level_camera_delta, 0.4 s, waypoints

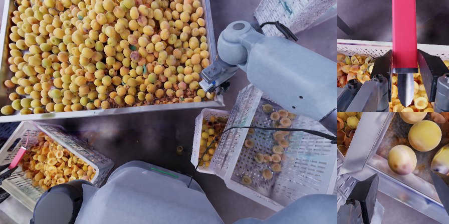R 196 664 222, 7 99 -7, -59 10 80, 56. L -588 622 -95, 24 82 51, 89 2 -45, 25. Camera 1146, 0 98 18, 100 0 0

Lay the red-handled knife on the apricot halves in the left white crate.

R499500500500500500501 L487507480498495500489
